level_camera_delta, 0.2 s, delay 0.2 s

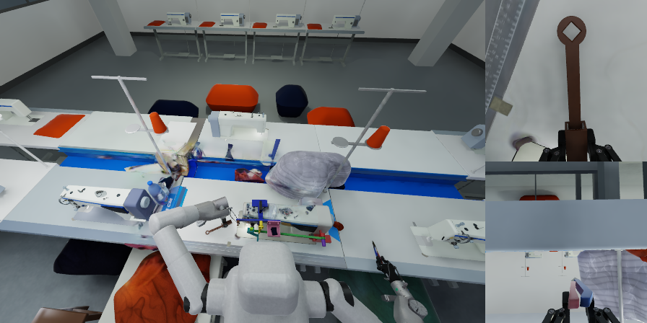R 771 1150 233, 8 41 91, -100 0 9, 17. L -124 1145 433, 0 100 -4, -39 4 92, 23. Camera 1210, 0 77 64, 100 1 0

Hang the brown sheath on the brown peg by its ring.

R500500500500500500490 L471478494482436463489
